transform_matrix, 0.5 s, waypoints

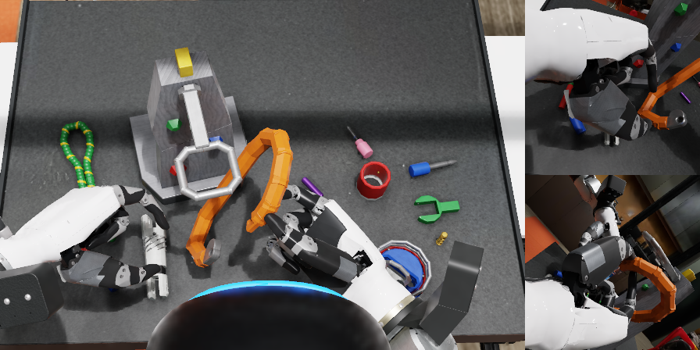R 273 -13 194, 20 80 57, 90 8 -43, 16, tips 5 85 181, -5 119 178, -14 82 116, -32 84 115, -51 89 116. L 263 102 117, -8 -84 -53, -98 18 -13, 38, tips -3 -70 185, -12 -127 180, -21 -81 116, -38 -83 114, -56 -87 113. Camera 2 17 861, 42 -3 -91, -1 -100 3
right matrix: 0.392 0.898 0.201 0.273 -0.596 0.082 0.799 -0.013 0.701 -0.433 0.567 0.194; gripper: 0.016; thumb: 0.005 0.085 0.181; index: -0.005 0.119 0.178; middle: -0.014 0.082 0.116; ring: -0.032 0.084 0.115; little: -0.051 0.089 0.116
left matrix: -0.206 -0.975 -0.084 0.263 -0.510 0.180 -0.841 0.102 0.835 -0.130 -0.534 0.117; gripper: 0.038; thumb: -0.003 -0.070 0.185; index: -0.012 -0.127 0.180; middle: -0.021 -0.081 0.116; ring: -0.038 -0.083 0.114; little: -0.056 -0.087 0.113

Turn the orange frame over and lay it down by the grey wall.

right matrix: 0.398 0.895 0.202 0.272 -0.662 0.128 0.738 -0.002 0.635 -0.427 0.644 0.194; gripper: 0.000; index: -0.005 0.118 0.178
left matrix: -0.200 -0.973 -0.112 0.266 -0.534 0.204 -0.821 0.104 0.822 -0.104 -0.560 0.106; gripper: 0.037; thumb: -0.003 -0.072 0.184; index: -0.012 -0.125 0.180
